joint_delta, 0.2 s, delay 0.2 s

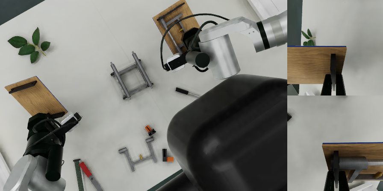R joints -54 -61 70 -113 -30 69 -99, 332 -221 125, 33 -8 -94, 94 -2 34, 5. L joints -35 67 -58 -97 8 20 97, 392 263 110, 61 -27 -75, -79 -7 -61, 5. Camera 156 80 1167, 13 -9 -99, -56 -83 0

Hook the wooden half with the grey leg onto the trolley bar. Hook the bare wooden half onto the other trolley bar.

R517484481478519453525495 L514495513507507423489495
